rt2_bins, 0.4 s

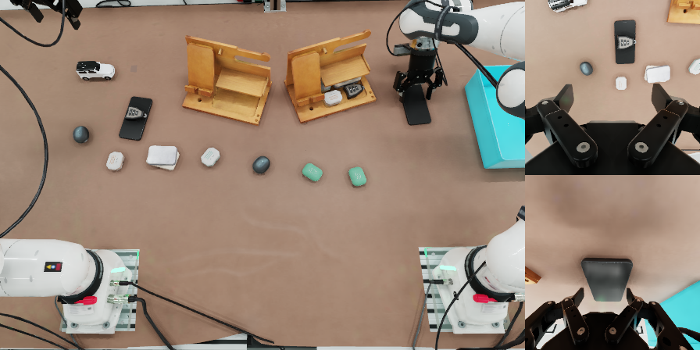R 553 -463 18, -59 -5 -81, 10 -100 0, 88. L 541 508 419, -4 6 -100, -23 -97 -5, 88. Camera -48 26 1045, 32 2 -95, -1 -100 -3

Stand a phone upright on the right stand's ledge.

0 126 128 122 128 128 128 0 128 128 128 128 128 128 1
